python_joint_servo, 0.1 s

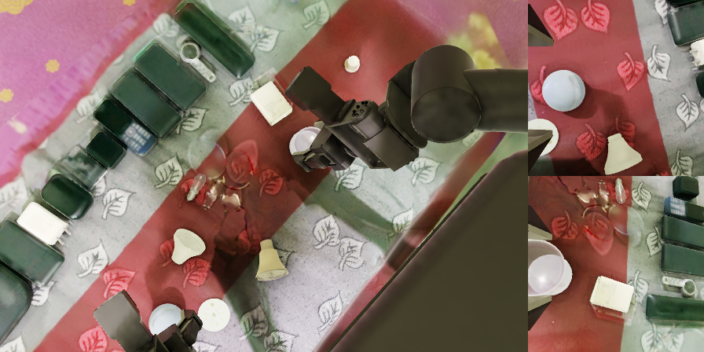R joints 11 -40 30 -114 -64 44 -38, 268 -166 96, 38 16 -91, 20 -98 -9, 59. L joints 25 38 -18 -118 57 50 38, 213 221 77, 31 -4 -95, -14 -99 0, 85. Camera 164 45 989, 13 -13 -98, -70 -72 0
right.servo_j([0.194, -0.700, 0.529, -1.990, -1.116, 0.766, -0.656])
right.gripper.move(0.059)
left.servo_j([0.432, 0.668, -0.318, -2.052, 1.000, 0.879, 0.657])
left.gripper.move(0.085)

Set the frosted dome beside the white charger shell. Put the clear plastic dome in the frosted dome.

right.servo_j([0.204, -0.700, 0.550, -1.999, -1.075, 0.753, -0.681])
right.gripper.move(0.056)
left.servo_j([0.431, 0.668, -0.326, -2.053, 1.004, 0.877, 0.659])
left.gripper.move(0.086)
